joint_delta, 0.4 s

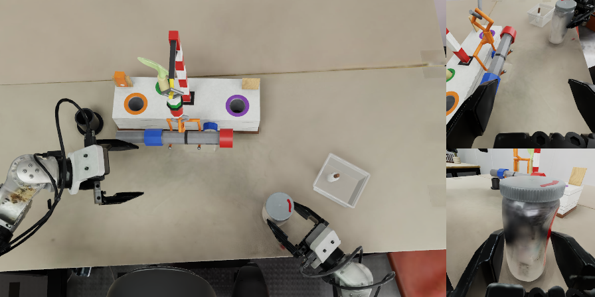R joints 20 -32 -3 1 33 -26 54, 212 -162 68, 69 72 -7, 72 -69 1, 48. L joints -45 83 -46 -6 -59 2 -55, 273 104 145, 18 -87 -47, -98 -17 -6, 79. Camera 79 -54 924, 29 0 -96, 1 -100 0

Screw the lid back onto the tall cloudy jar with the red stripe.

R506501505500501497503457 L502501501500500497500501
